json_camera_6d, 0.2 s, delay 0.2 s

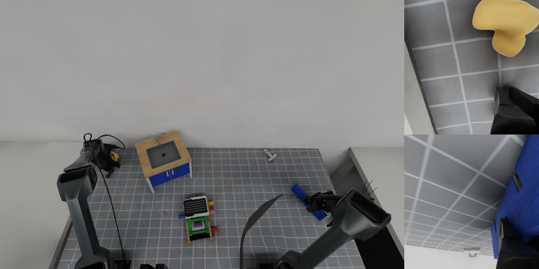R 477 297 955, -26 21 94, -85 41 -33, 13. L -465 182 1077, -1 63 78, 98 16 -12, 8. Camera 965, 0 -63 -78
{"right": {"position": [0.477, 0.297, 0.955], "rotation": [0.450, 0.890, -0.070, -0.853, 0.406, -0.328], "gripper": 0.013}, "left": {"position": [-0.465, 0.182, 1.077], "rotation": [0.195, -0.765, 0.614, 0.981, 0.156, -0.118], "gripper": 0.008}}

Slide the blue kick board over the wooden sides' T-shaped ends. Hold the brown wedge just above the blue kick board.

{"right": {"position": [0.449, 0.275, 0.922], "rotation": [0.481, 0.875, -0.057, -0.830, 0.434, -0.350], "gripper": 0.000}, "left": {"position": [-0.451, 0.157, 1.034], "rotation": [0.154, -0.784, 0.601, 0.988, 0.113, -0.106], "gripper": 0.000}}
